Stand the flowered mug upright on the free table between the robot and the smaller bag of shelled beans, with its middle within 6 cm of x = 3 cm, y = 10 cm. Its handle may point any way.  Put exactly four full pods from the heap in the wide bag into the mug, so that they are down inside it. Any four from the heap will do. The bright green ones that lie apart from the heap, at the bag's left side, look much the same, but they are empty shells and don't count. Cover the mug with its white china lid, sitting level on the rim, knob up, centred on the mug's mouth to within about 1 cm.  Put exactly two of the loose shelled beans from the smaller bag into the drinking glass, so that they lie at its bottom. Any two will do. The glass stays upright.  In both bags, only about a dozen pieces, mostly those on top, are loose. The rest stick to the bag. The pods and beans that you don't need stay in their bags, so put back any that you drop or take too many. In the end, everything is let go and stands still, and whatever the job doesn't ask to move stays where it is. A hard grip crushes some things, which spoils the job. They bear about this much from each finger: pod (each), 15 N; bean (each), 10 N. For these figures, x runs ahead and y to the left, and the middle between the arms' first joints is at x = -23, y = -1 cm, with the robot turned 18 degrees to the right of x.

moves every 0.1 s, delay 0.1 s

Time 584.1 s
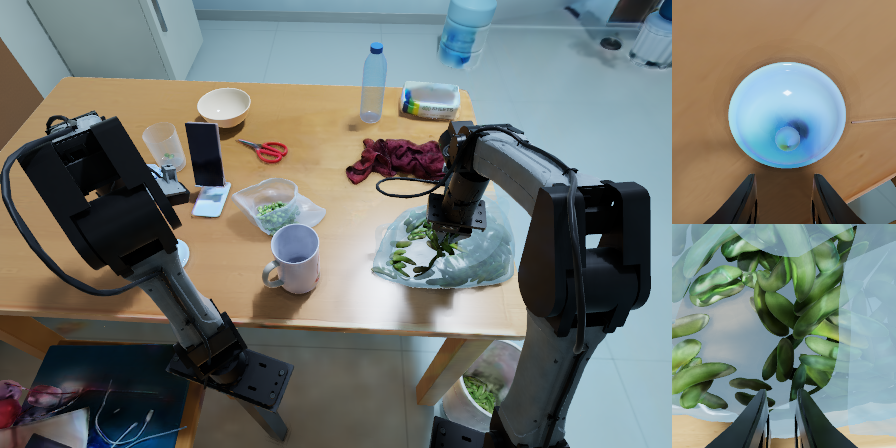C553 R553658358500600500598500482017 L408654357500600500570500428031

hold
R501507500500498500500
R501515501501497501500
R501522501501496501500
R500524503501495501500
R499520506502495501500
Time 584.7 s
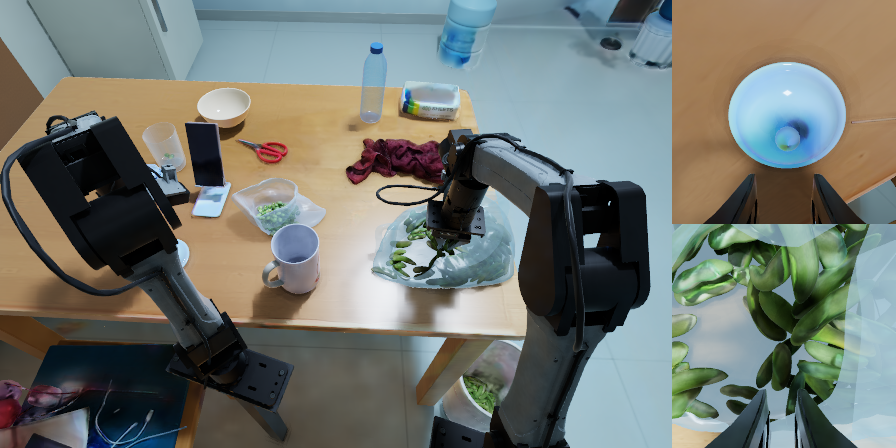C553 R554664357500600499599500485017 L408654357500600500570500428031

R499515507503495501500
R499511507503496501500
R499509506503497501500
R499508505
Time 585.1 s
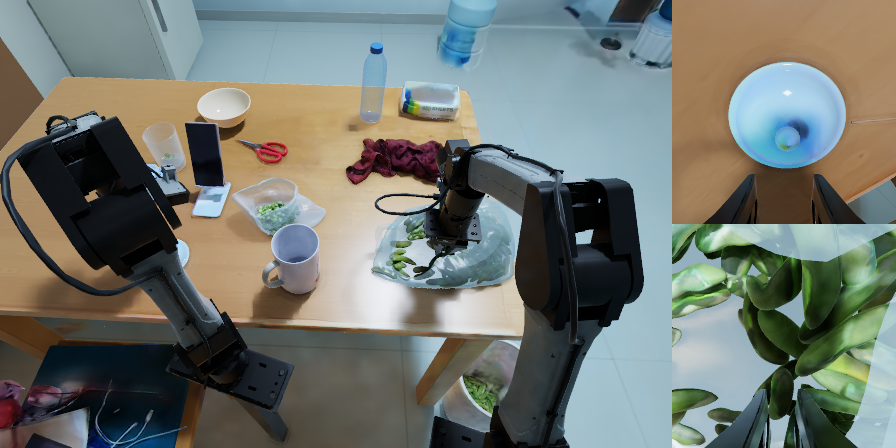C553 R553668359499600501599501489017 L408654357500600500570500428031

R499507503
R499505502
R500503502
R500502501
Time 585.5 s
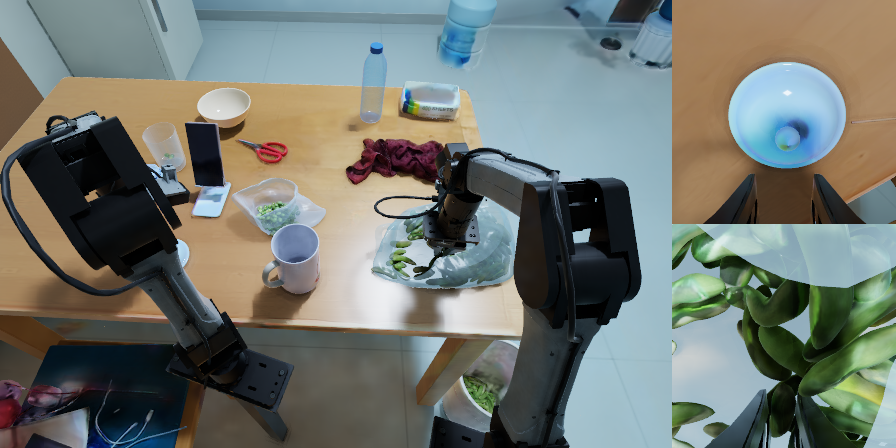C553 R553670359499600502599501489017 L408654357500600500570500428031

R500502501
R499502500
R499502500
hold
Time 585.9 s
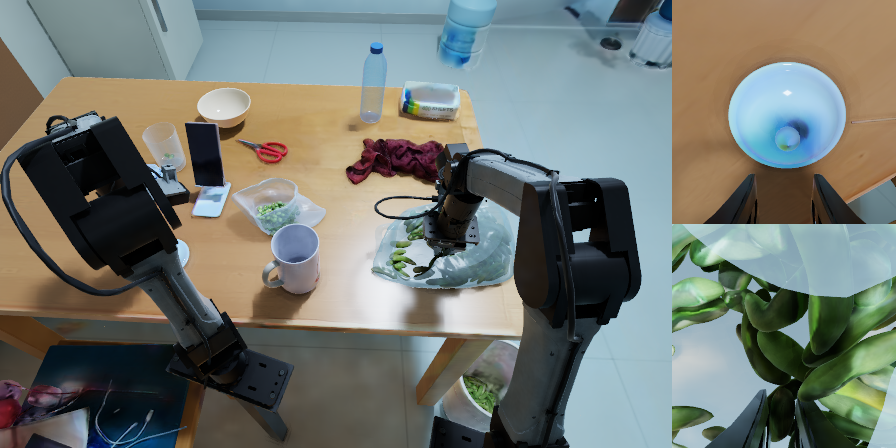C553 R553670359499600502599501489017 L408654357500600500570500428031

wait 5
R500500500500500500493
R500500500500500500493
hold
hold
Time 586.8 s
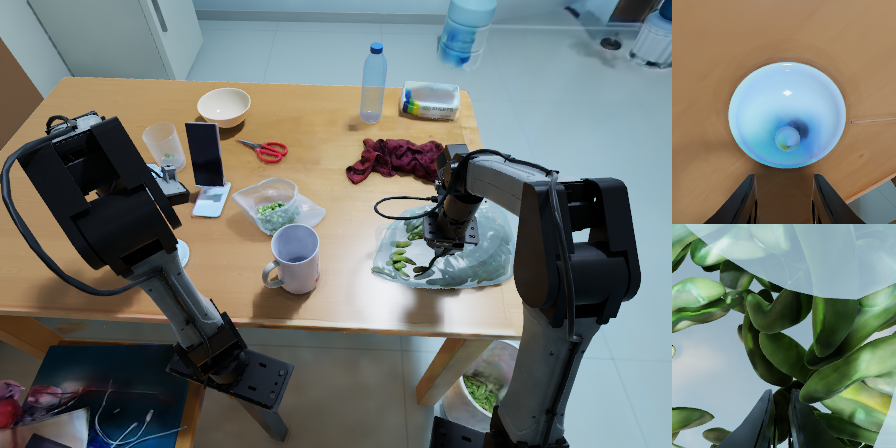C553 R553671359499600502599502490010 L408654357500600500570500428031

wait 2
R501494501
R502487502
R502477503
R502467506
R502458505
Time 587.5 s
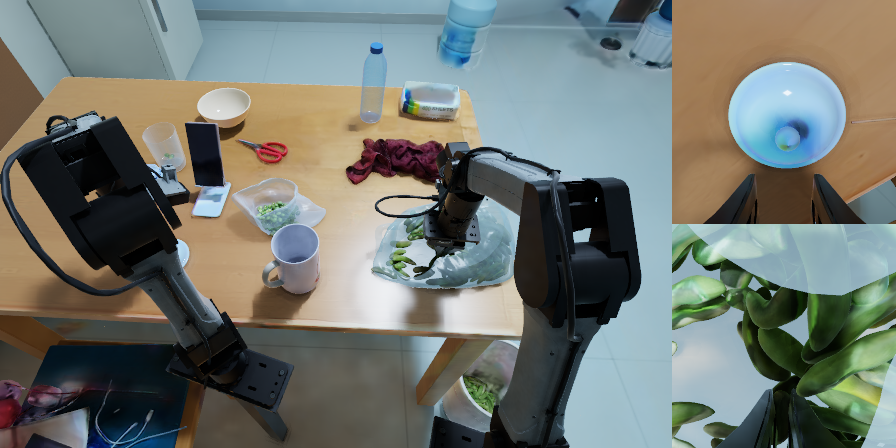C553 R554668360499600502599502490010 L408654357500600500570500428031

R502453501
R502458498
R502462496
R501468497
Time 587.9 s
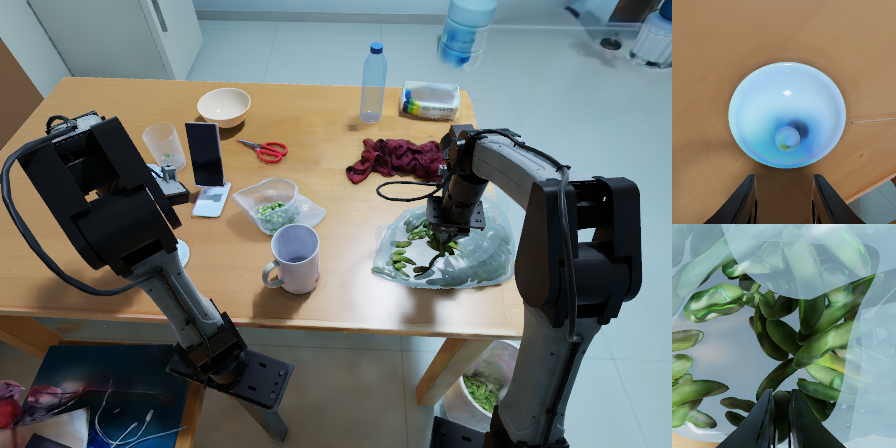C553 R554660361499600500599501490010 L408654357500600500570500428031

R501470498
R501473500503500500500
R501474502504500501500
R501476503505500501500
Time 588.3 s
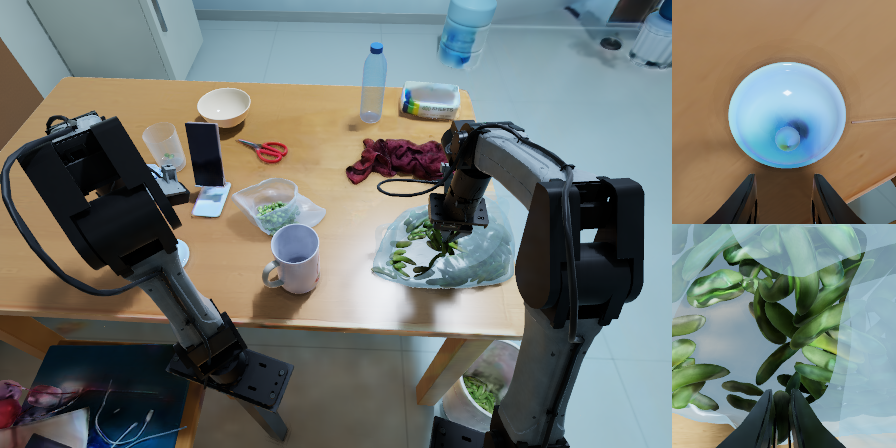C553 R554658360499600498599501490010 L408654357500600500570500428031

R500478503505500501500
R500479503505500500500
R500478503505500500500
R500481503505500500500
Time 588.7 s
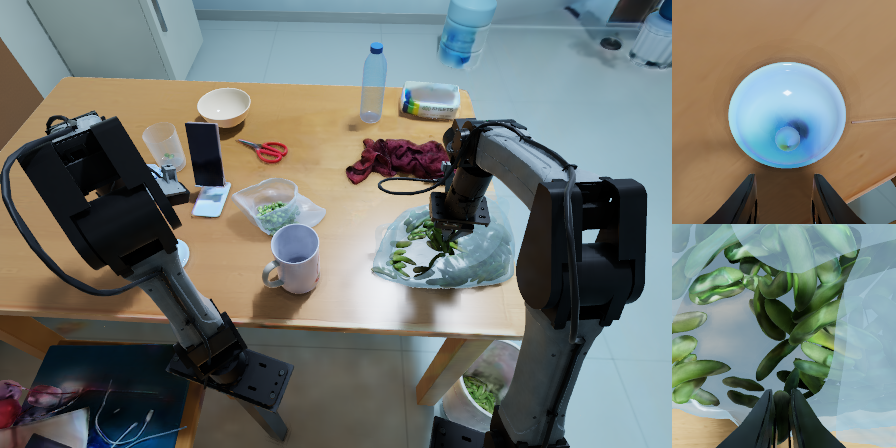C553 R554656360498600499599502490010 L408654357500600500570500428031

R500487503503500500500
R500496501
R500502500
R500504499
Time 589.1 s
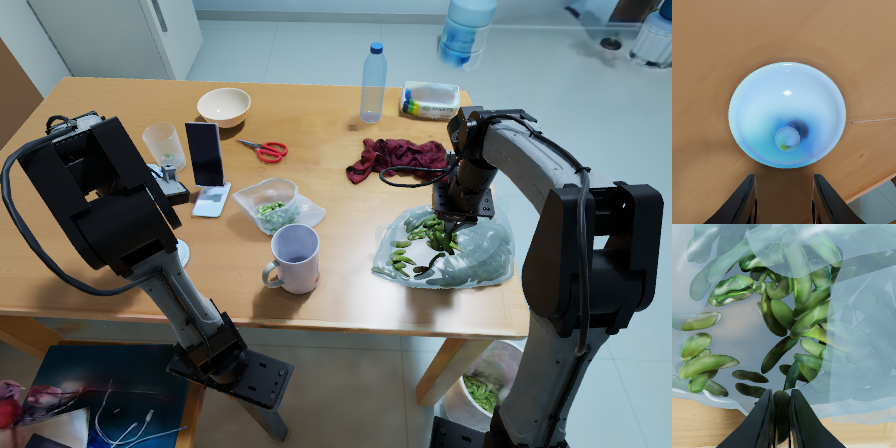C553 R554651361498600503599502490010 L408654357500600500570500428031

R500505499
R500504500
R500504500
R500504500
R500504500
R500504500
R500504500
R500504500
R500503500
hold
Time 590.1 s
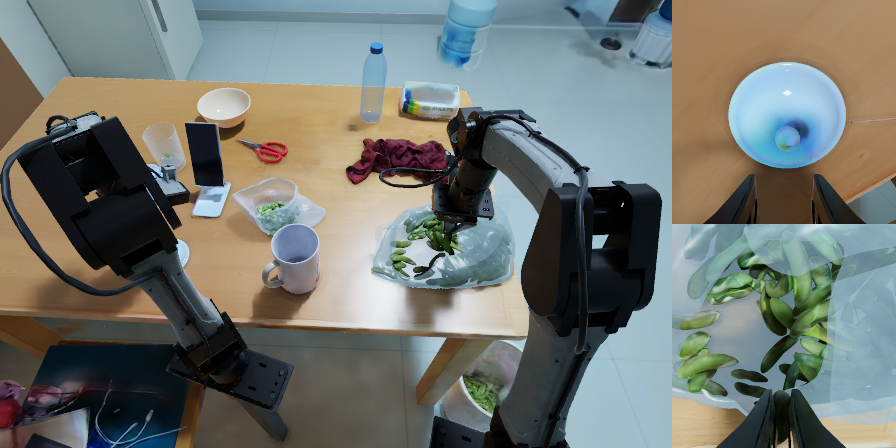C553 R554652360498600502599502490010 L408654357500600500570500428031

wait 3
R495489498501499500500
R490477497
R480470494502496501500
R469466492503493501500
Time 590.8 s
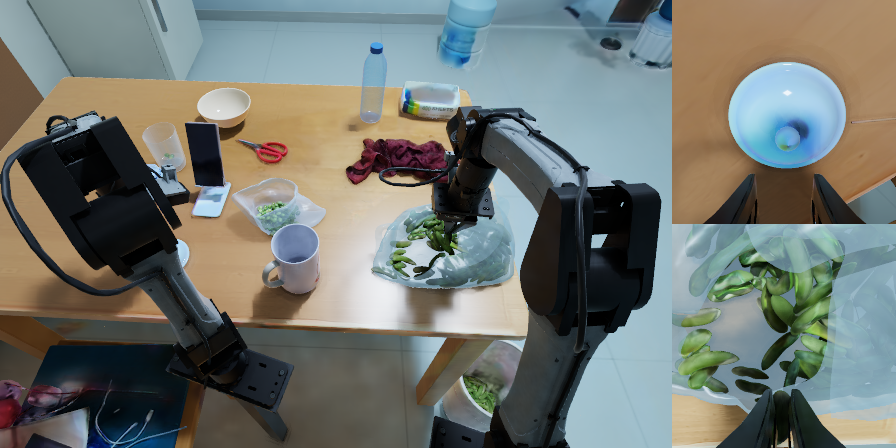C553 R553649361498600502600502491010 L408654357500600500570500428031

R462468487502491501500
R461465485503491501500
R462462486504492501500
R463461486504493502500
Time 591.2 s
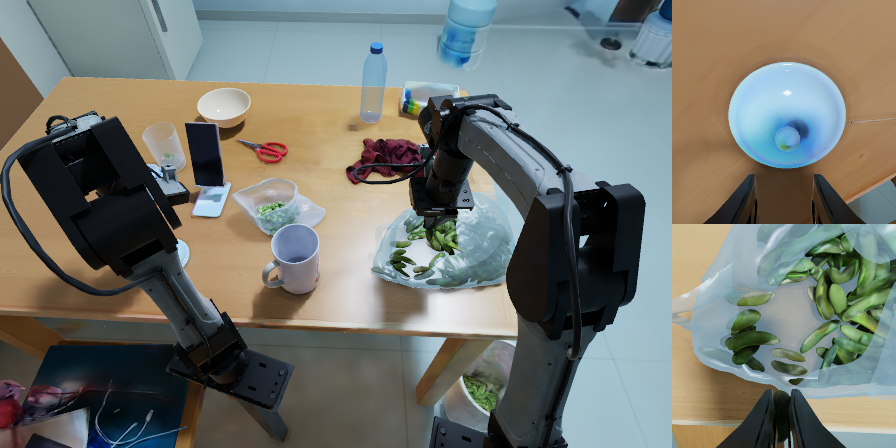C553 R540644358498600502600502504010 L408654357500600500570500428031

R462463485504493502500
R462465484504493502500
R461471483503493502500
R460474483503493502500
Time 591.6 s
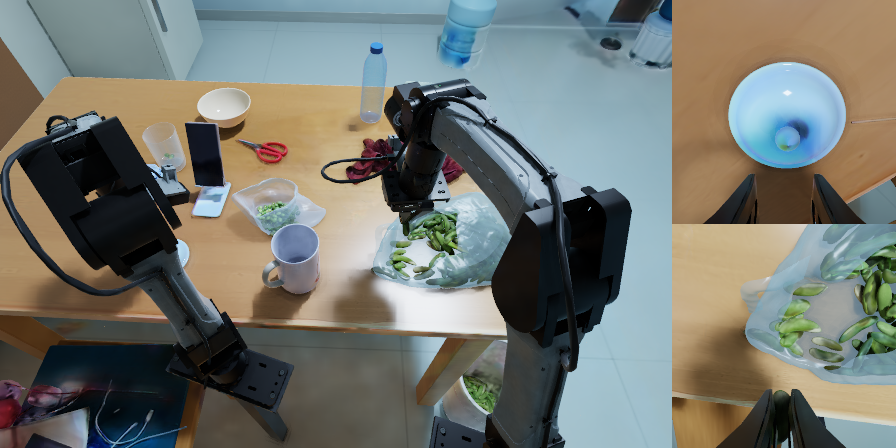C553 R526636355496600505599503514010 L408654357500600500570500428031

R460480484503493502500
R459485485503493502500
R459491485502494501500
R458495487502494501500
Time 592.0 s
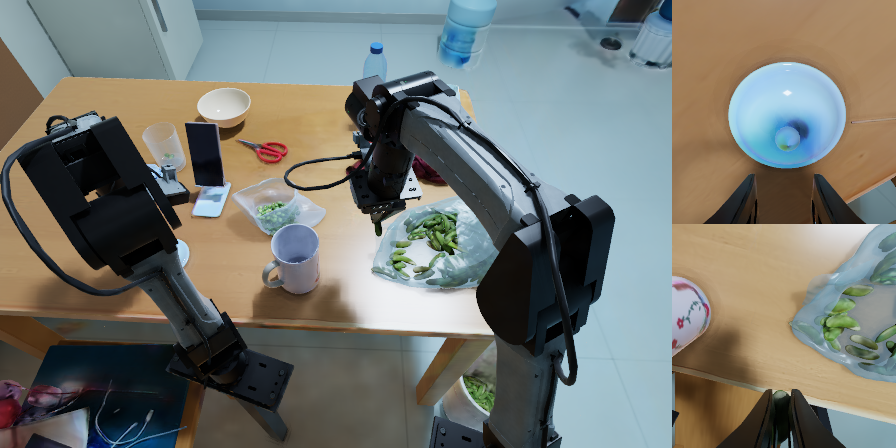C553 R512631350494600507597504525010 L408654357500600500570500428031

R457499488501494501500
R458500488501494501500
R459499489501494501500
R462498489502494501500
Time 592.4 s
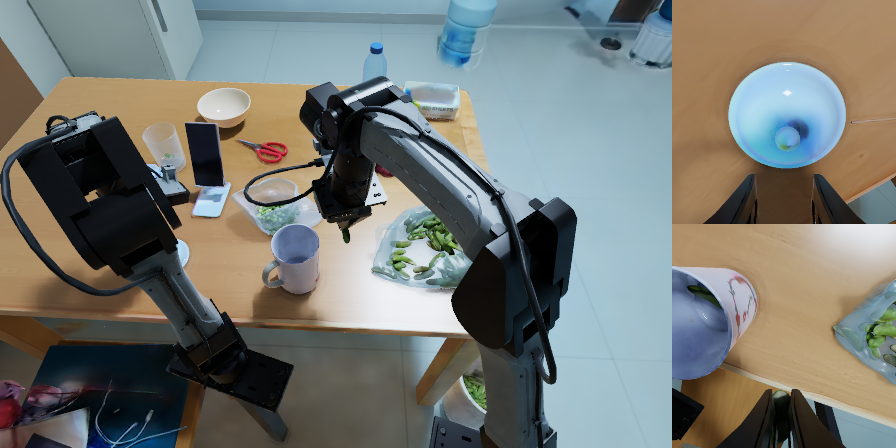C553 R498631347492599508594505534010 L408654357500600500570500428031

R472498492502496500500
R478498493501497500500
R482498495501498499500
R483498496501498499500
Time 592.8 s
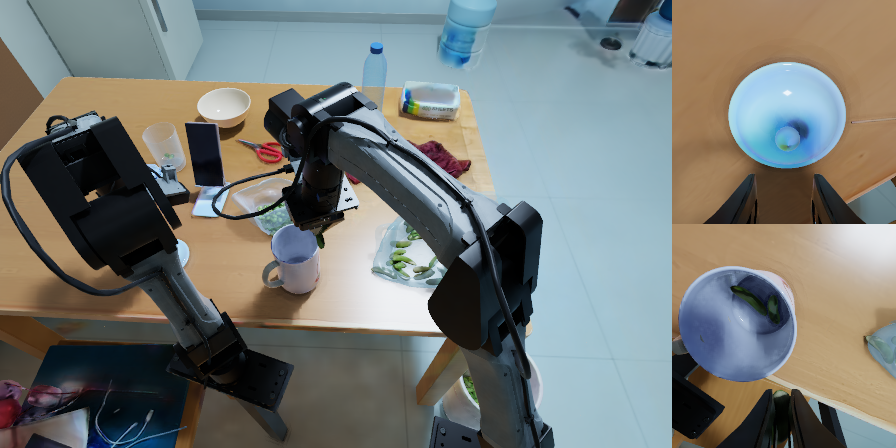C553 R489631345490599509592506540010 L408654357500600500570500428031

R485499495
R489500495501499499500
R492499496
R493499497
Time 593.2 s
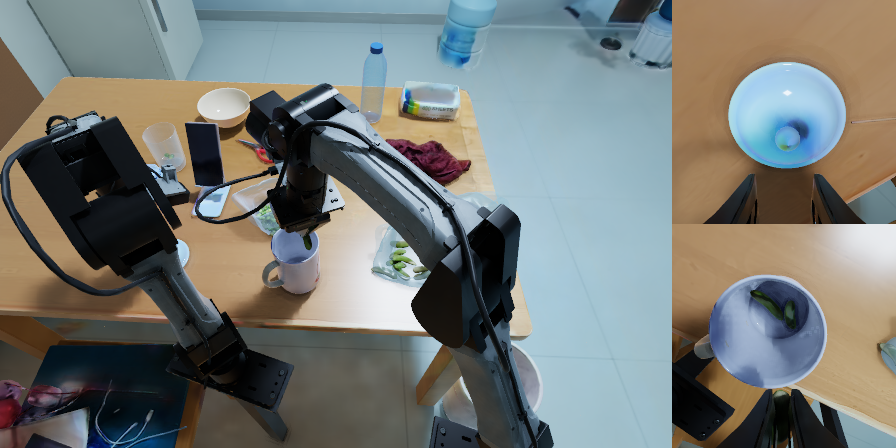C553 R484631344490599508591505542010 L408654357500600500570500428031

R492499497
R494499498
R495499498
R495499498
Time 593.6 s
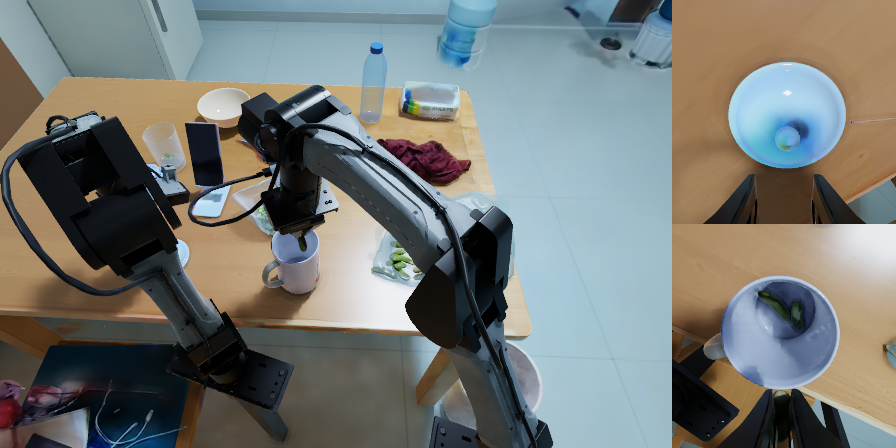C553 R482631343490599509590505542010 L408654357500600500570500428031

R495499498
R496499498
R497499498
hold
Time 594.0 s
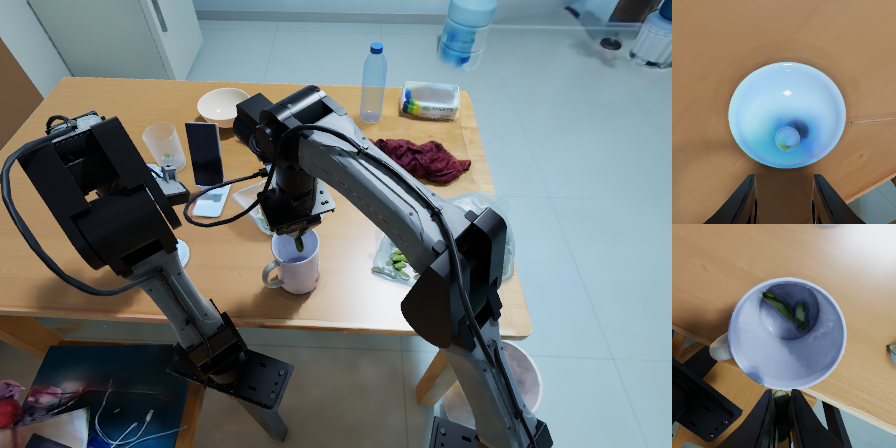C553 R481631343490599509591505542010 L408654357500600500570500428031

hold
hold
hold
hold
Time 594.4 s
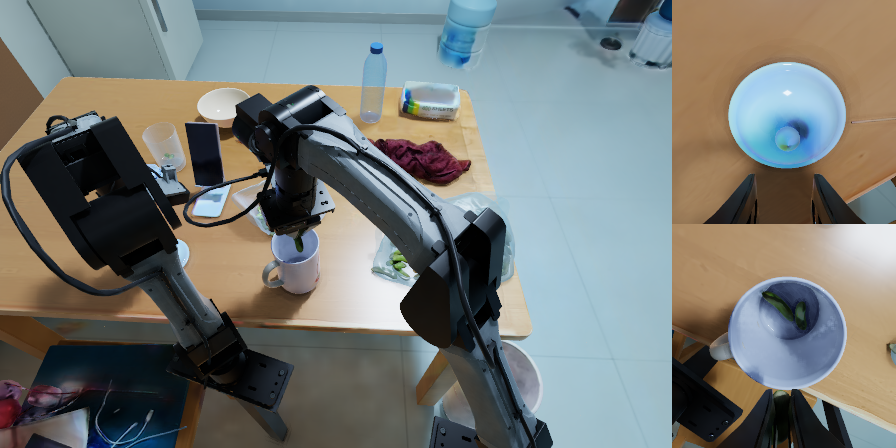C553 R481631343491599509591505542010 L408654357500600500570500428031

hold
hold
hold
hold
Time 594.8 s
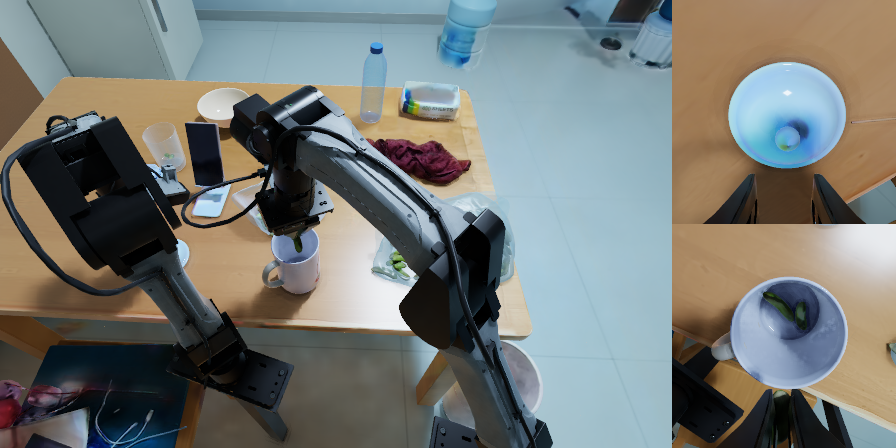C553 R481631343491599510591504541010 L408654357500600500570500428031

R498510507499500499500
R497520513498499498500
R497533515496499497500
R499540512495499495500
R501541509495499495500
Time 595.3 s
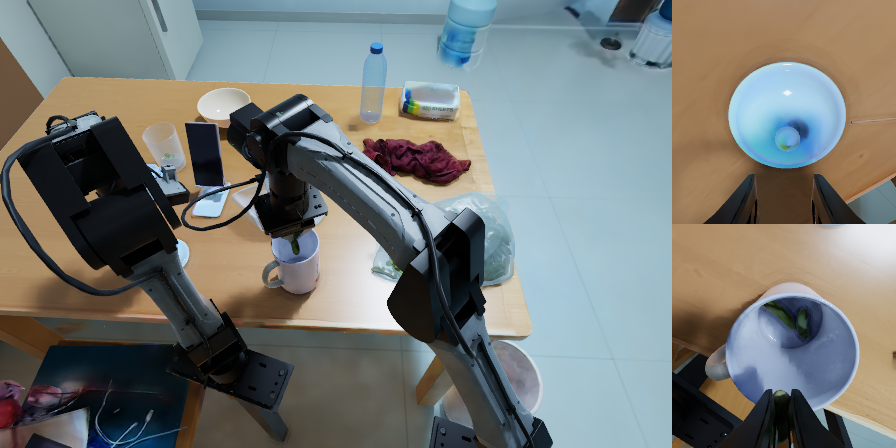C553 R479639345495600506591502541010 L408654357500600500570500428031

R502541506495499495500
R503541504495499495500
R503541504495499495500
R503528504497499497506
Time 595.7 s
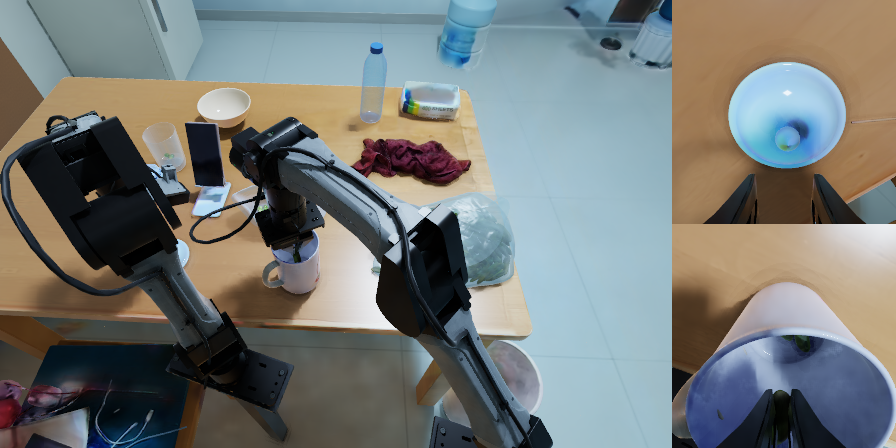C553 R479651346501600500591499541010 L408654357500600500570500428031

R503516503498499499506
R504506503
R504502503
R504502502
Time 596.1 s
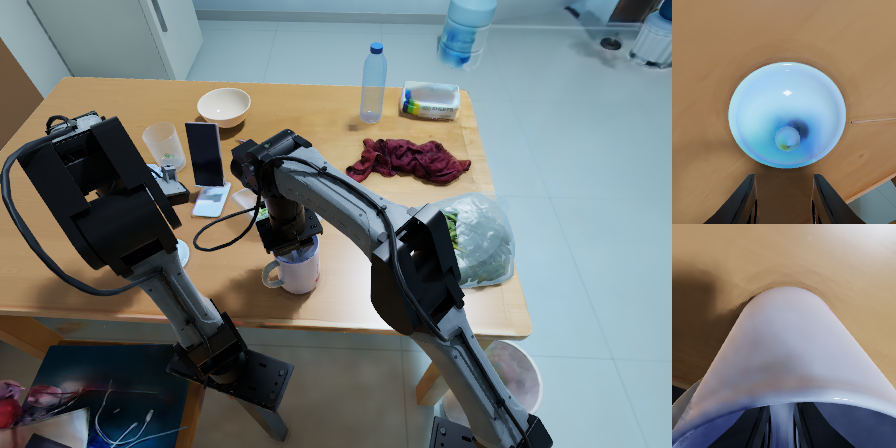C553 R478655346501600499591499541015 L408654357500600500570500428031

R505502502
R503487501501499502500
R501471500504499505500
R501447499508500509500
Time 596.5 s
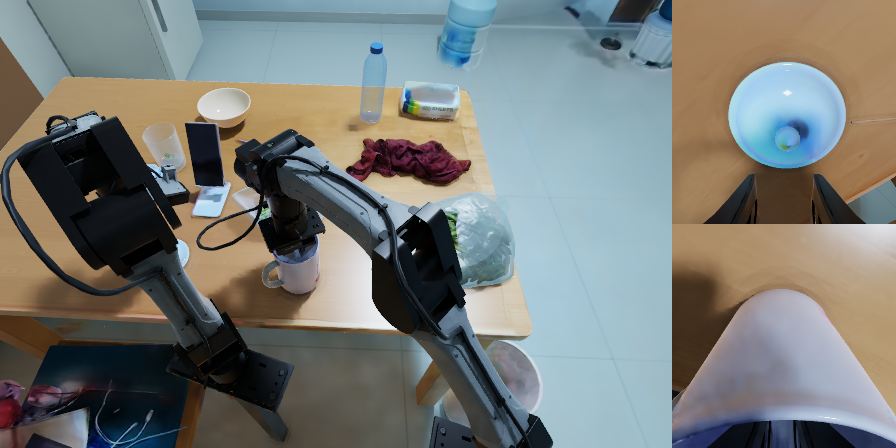C553 R480655347502600499591499541015 L408654357500600500570500428031

R502425499512500513500
R515430500514507511508
R528447502513515508507
R540473504511521504500
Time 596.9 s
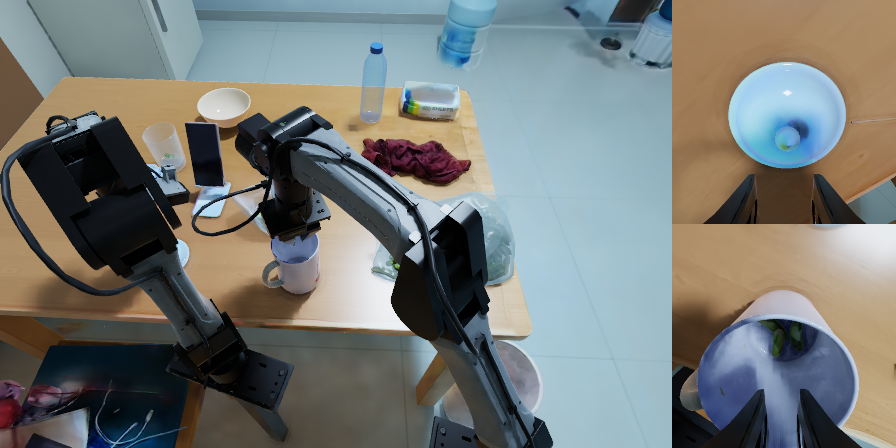C553 R484638345494599509592502538022 L408654357500600500570500428031

R541487510511525503500
R540491514513526503500
R538486515515526504500
R538483516516526505500
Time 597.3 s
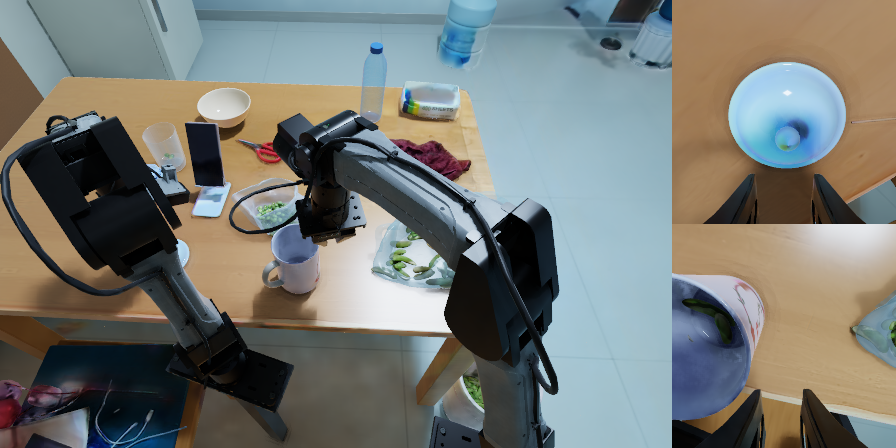C553 R499640346500599515599498516022 L408654357500600500570500428031

R539483516517527505500
R539486516516527504500
R540490515516527503500
R539493515516527503494
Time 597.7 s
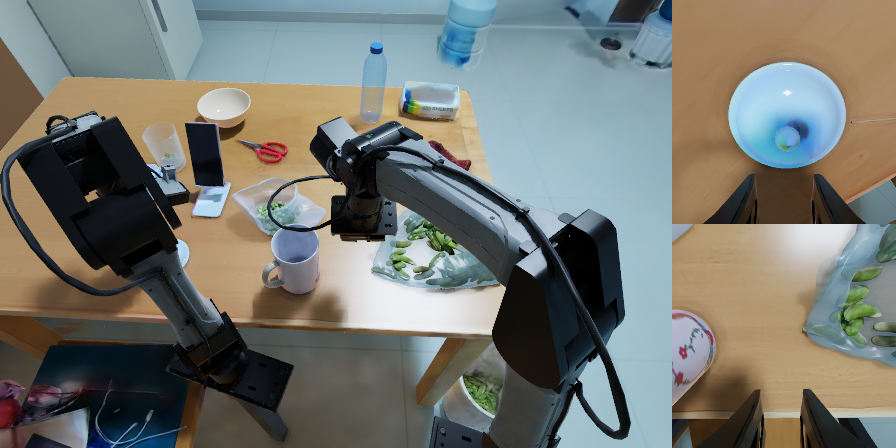C553 R513640348505597524600497491022 L408654357500600500570500428031

R541495514516527503494
R541495515516526503500
R541495516516526503500
R540496516517526503500
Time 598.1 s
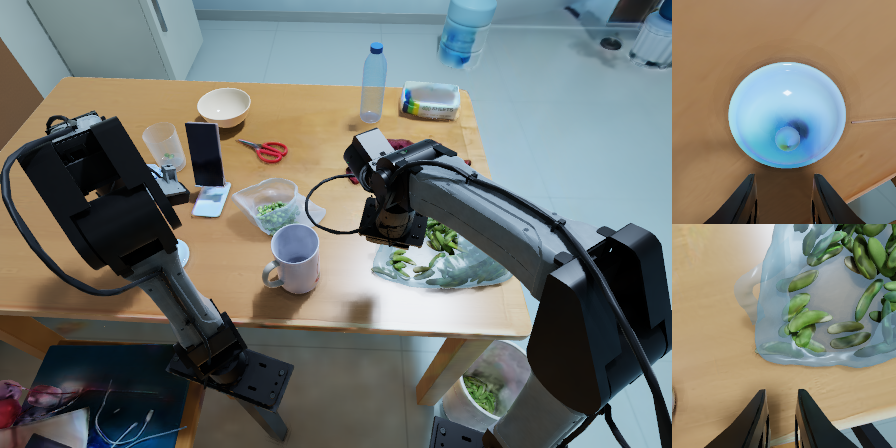C553 R528643349513595530594498467017 L408654357500600500570500428031

R540497515517526503500
R540497515517527502500
R541496516517527502500
R537497516517525502500
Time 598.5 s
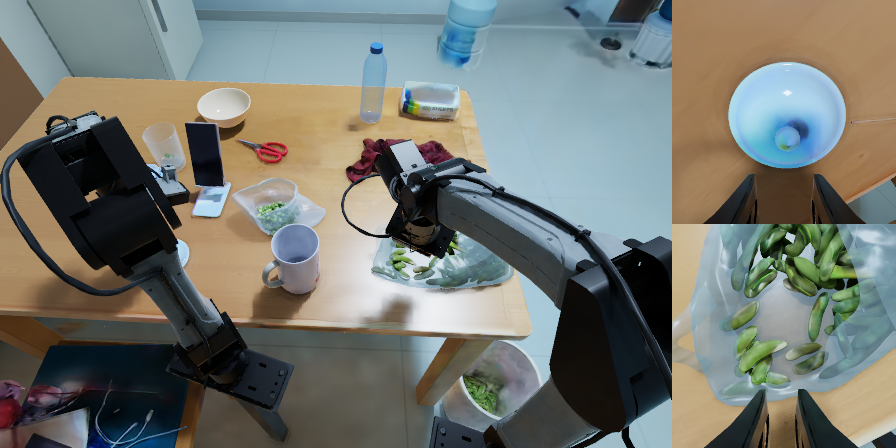C553 R542647351521592534583501445017 L408654357500600500570500428031

R533498515516523501500
R520493513514516501500
R513495516512510501500
R510498516510506501500
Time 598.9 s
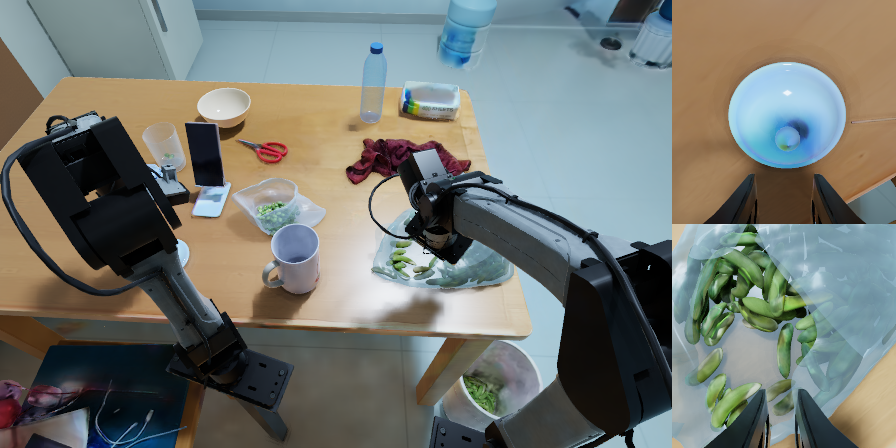C553 R550650353527589536573506432017 L408654357500600500570500428031

R510502515508504501500
R509503513506503500500
R505502512505502500500
R503504511504501499500
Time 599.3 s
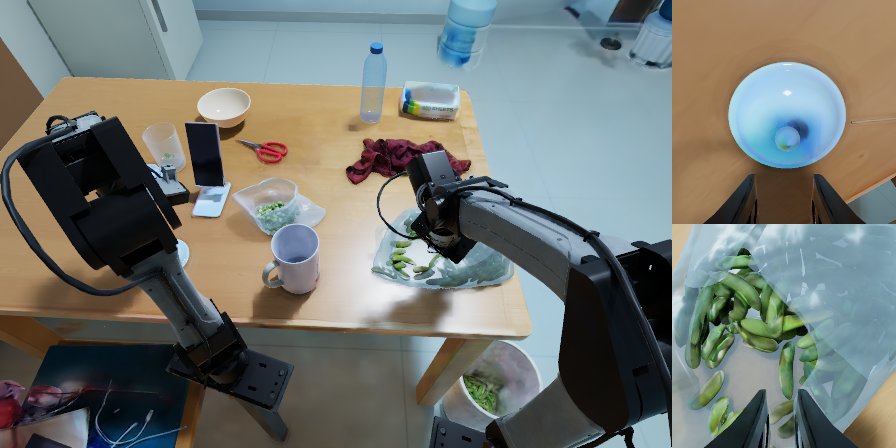C553 R553652356528588539570509429017 L408654357500600500570500428031

R503505509503500499500
R504506508
R503503507
R502502507
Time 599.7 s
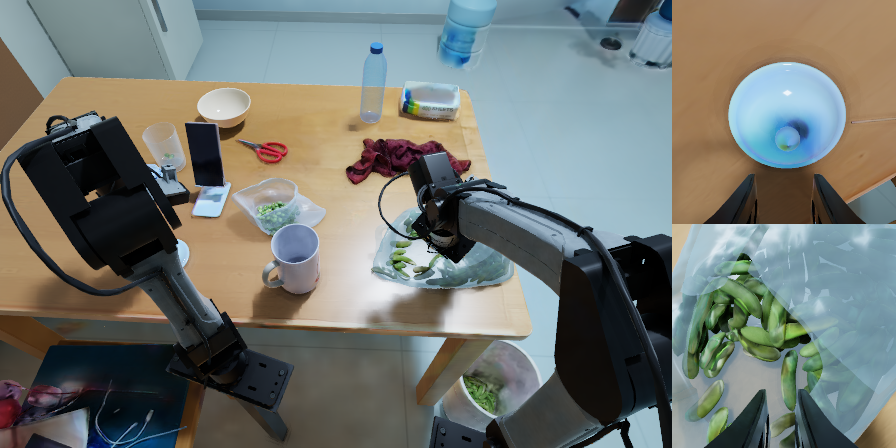C553 R554654357528588540570509430017 L408654357500600500570500428031

R502502507
R502503506
R502503505
R501501505
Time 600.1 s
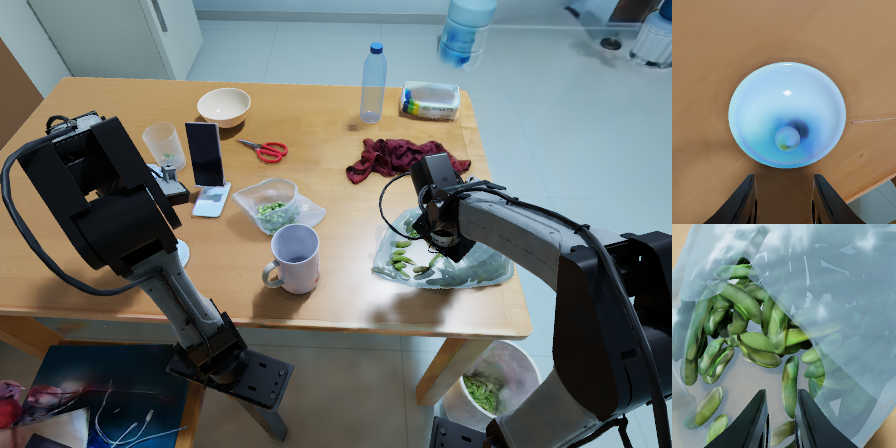C553 R554655358528587540570510430017 L408654357500600500570500428031

R500500505
R500499504
R500499504
R500499504
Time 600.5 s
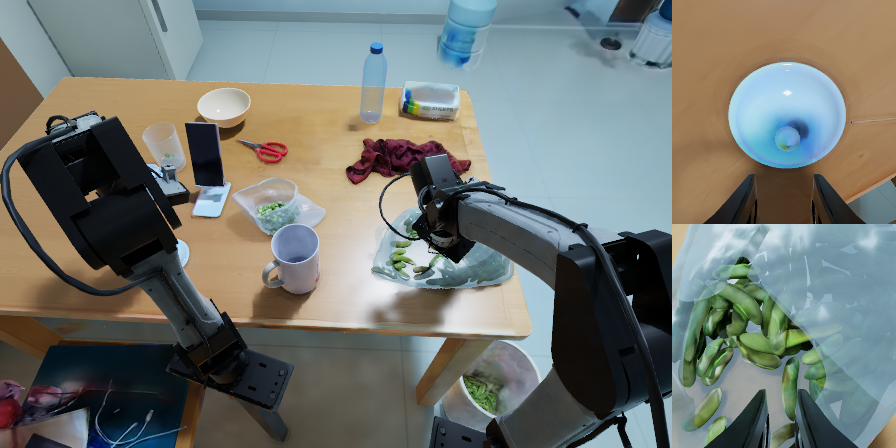C553 R554655358528587540571510430017 L408654357500600500570500428031

R500499503
R501499502
hold
hold
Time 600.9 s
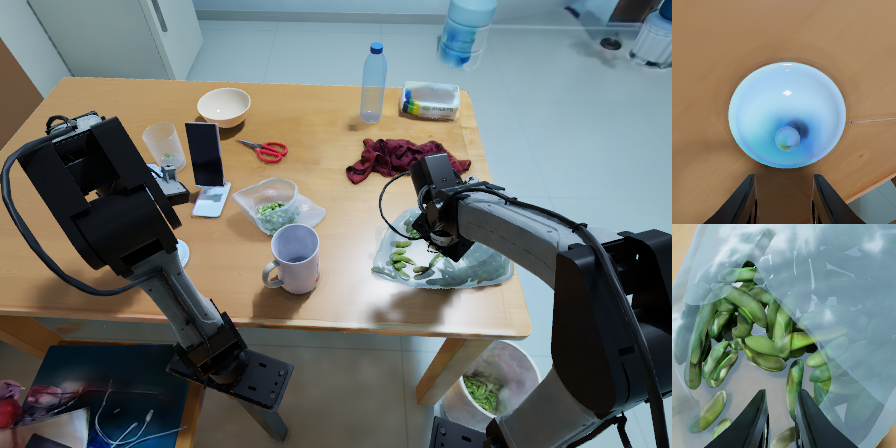C553 R554655359528587541571511430017 L408654357500600500570500428031

hold
hold
R503507503
R505513506
R506519509
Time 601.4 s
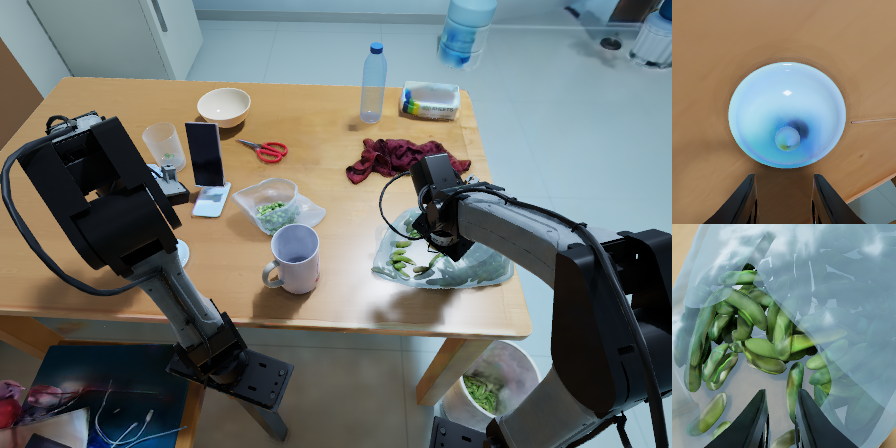C553 R555657359528587541570510430017 L408654357500600500570500428031

R506520511500499500500
R503516512
R502512512502498501500
R500508510502498502500
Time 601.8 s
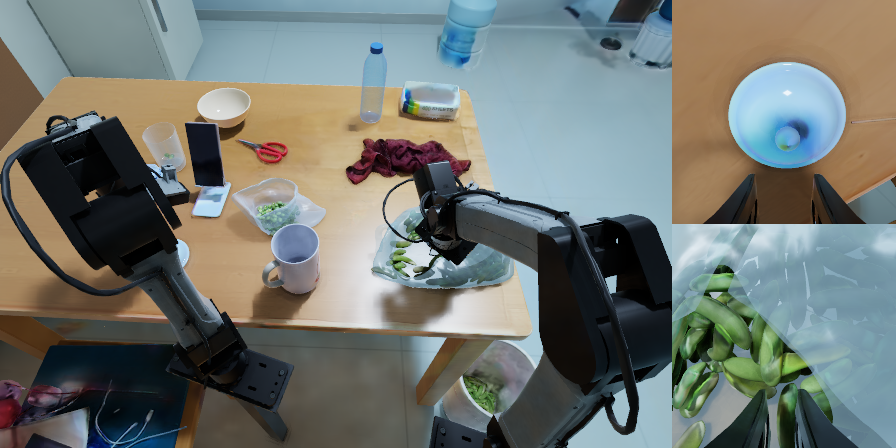C553 R558663362530587540570508429017 L408654357500600500570500428031

R499507508502498502500
R498506507501498502500
R499506505
R499505504
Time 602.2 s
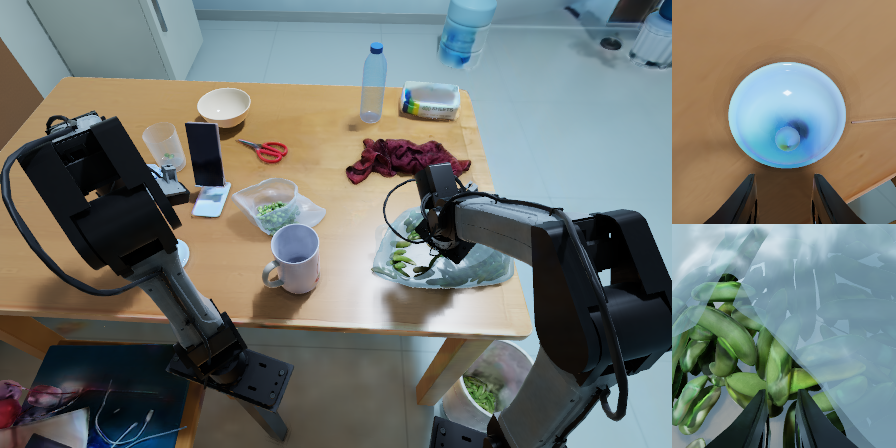C553 R558665364529586542571510430017 L408654357500600500570500428031

R499504503
R500504502
R500503501
R500503501
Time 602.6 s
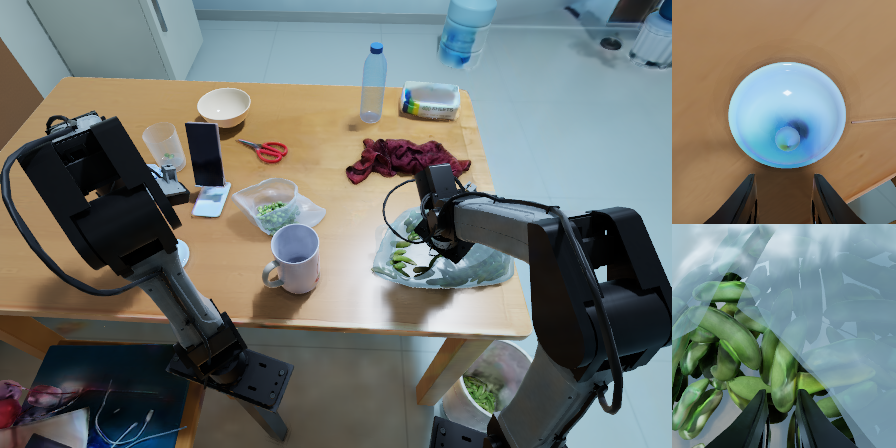C553 R558666364529586542572510431017 L408654357500600500570500428031

R500502501
R500502500
R500502500
R500502500
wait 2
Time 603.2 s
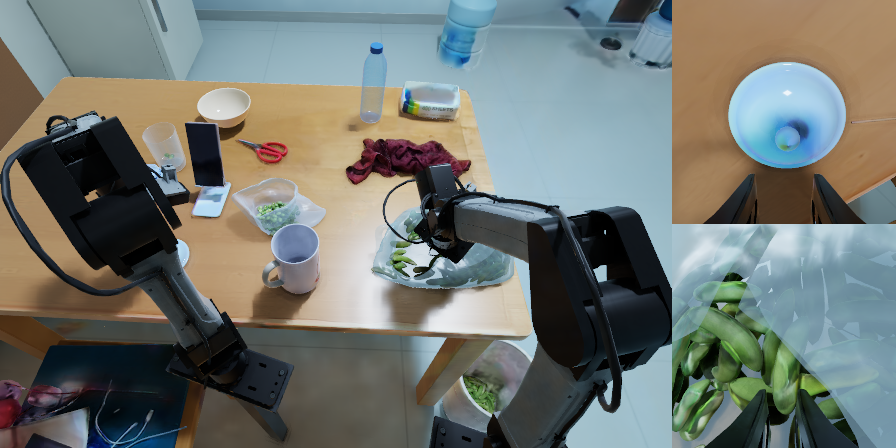C553 R558666365528586542572511431017 L408654357500600500570500428031

hold
R501501500500500500492
R501500500500500500492
hold
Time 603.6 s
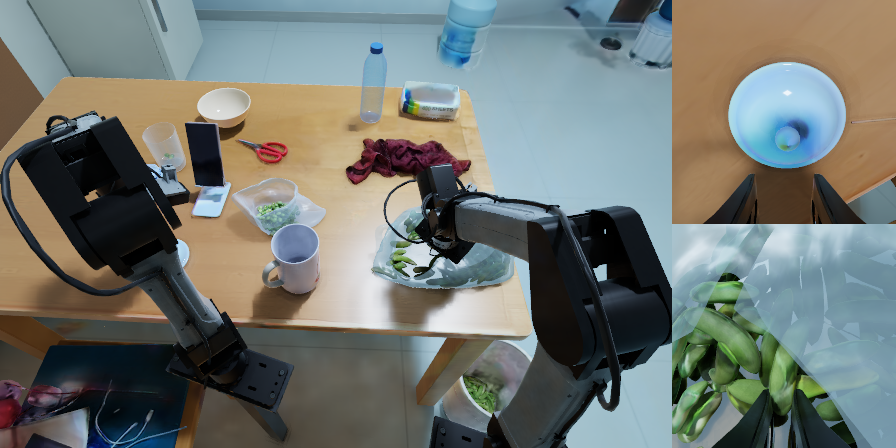C553 R558666365528587542571511431009 L408654357500600500570500428031

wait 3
R496497497
R493493494
R488491489
R485489485
R483481481
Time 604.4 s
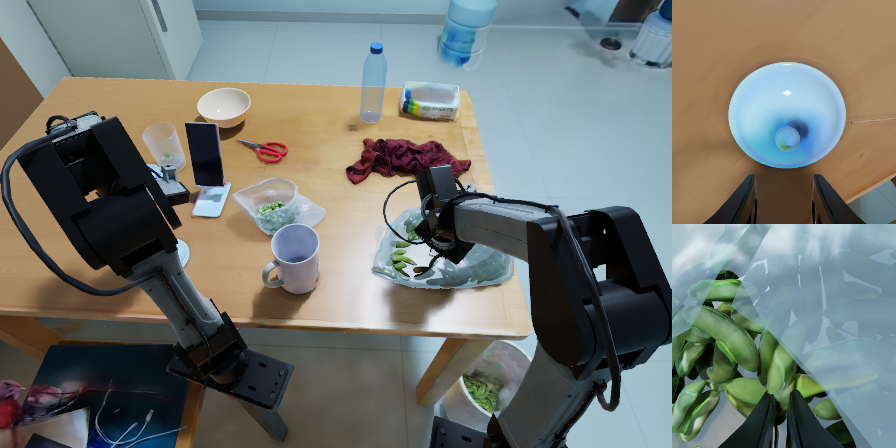C553 R556667363528587541572510431009 L408654357500600500570500428031

R485471481
R489463483502502501500
R491460483502503500500
R493465487502503500500
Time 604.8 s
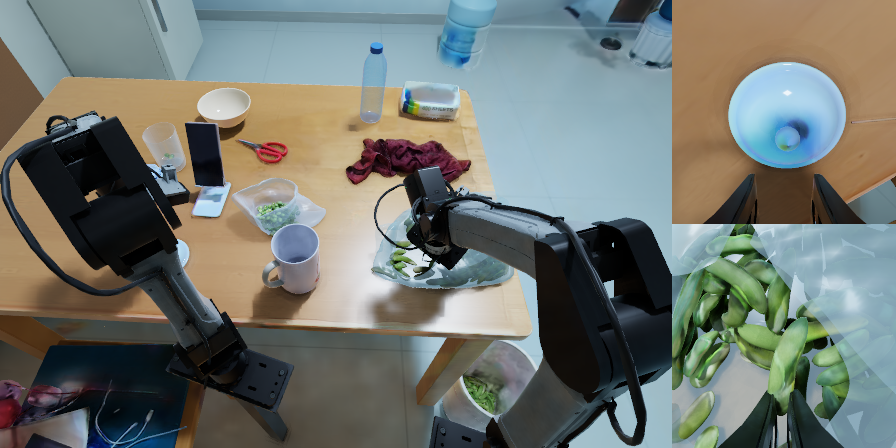C553 R552661357527588540573509432009 L408654357500600500570500428031

R495469491503503500500
R497474494503502500500
R497477496503502500500
R496479499503502501500
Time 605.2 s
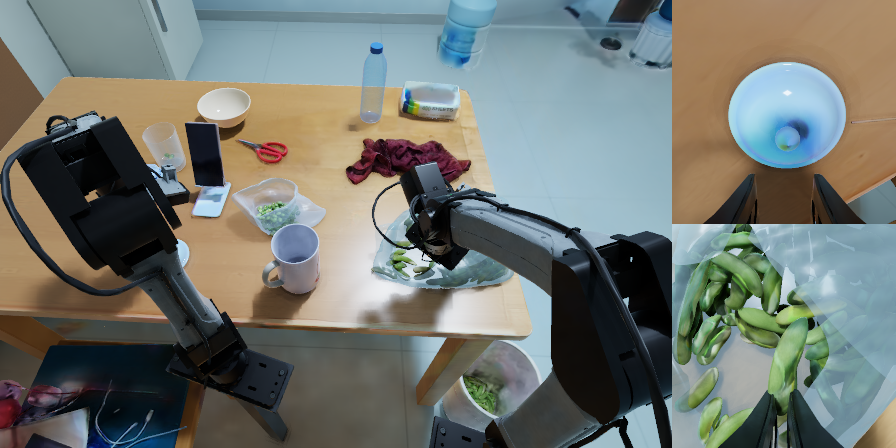C553 R551657354528588539572508431009 L408654357500600500570500428031

R496479501504502501500
R497480502505502501500
R497481502505501501500
R497481502505501501500
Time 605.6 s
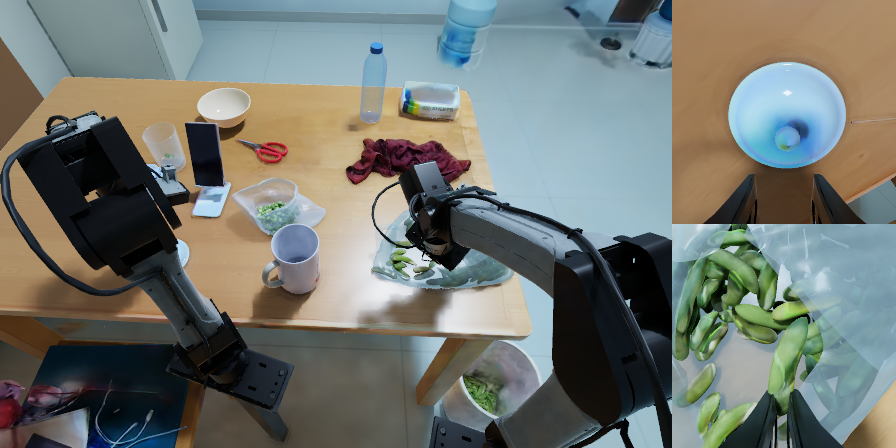C553 R551656354528588538572507431009 L408654357500600500570500428031

R497482502505501501500
R497484503504501501500
R498490503503501500500
R500497501
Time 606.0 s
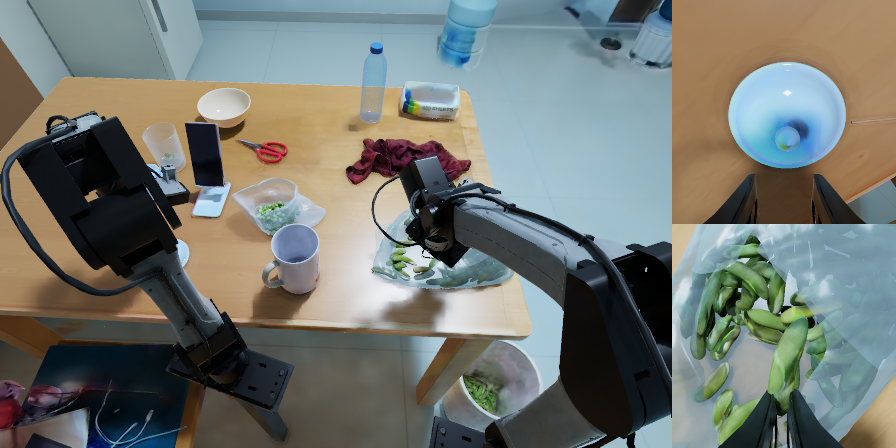C553 R550651355527587542571511431009 L408654357500600500570500428031

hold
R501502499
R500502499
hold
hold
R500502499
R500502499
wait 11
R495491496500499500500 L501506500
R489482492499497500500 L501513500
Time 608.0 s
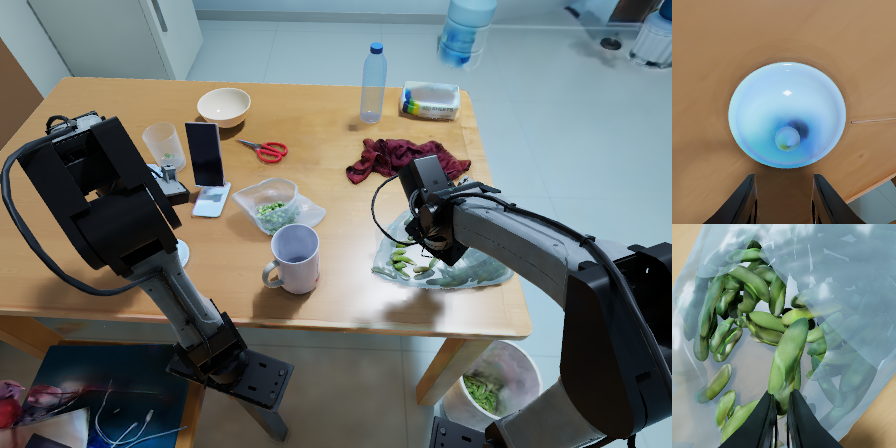C553 R550652354528587542571510431009 L408655357500600500570500428031

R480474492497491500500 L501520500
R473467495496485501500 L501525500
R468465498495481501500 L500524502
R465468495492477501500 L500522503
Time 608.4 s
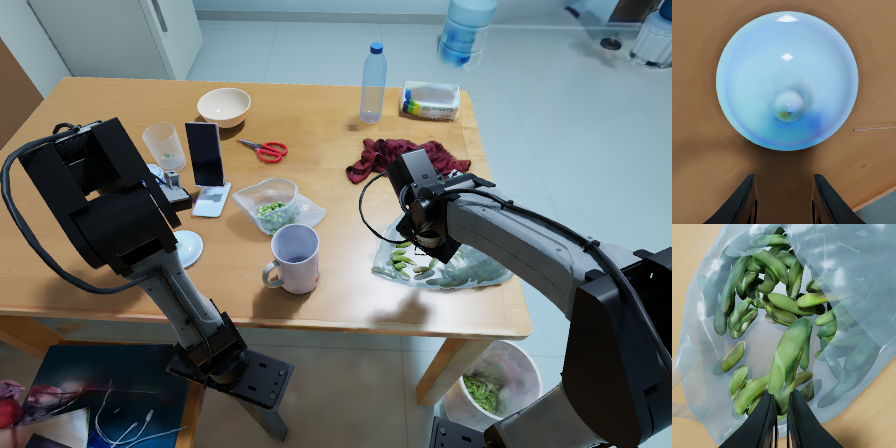C553 R542645353524587542579508439009 L408660356501600499570499428031

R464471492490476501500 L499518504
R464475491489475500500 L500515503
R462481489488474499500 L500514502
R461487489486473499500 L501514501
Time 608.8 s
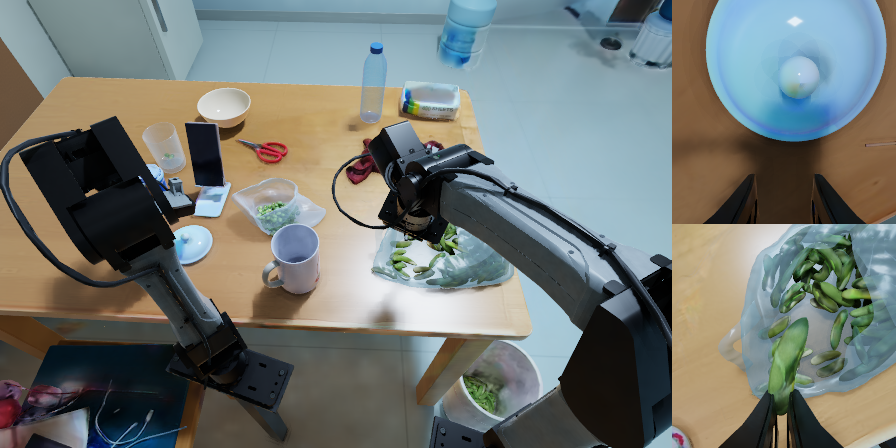C553 R531634353513589543591507458009 L408664357500600500570500428031

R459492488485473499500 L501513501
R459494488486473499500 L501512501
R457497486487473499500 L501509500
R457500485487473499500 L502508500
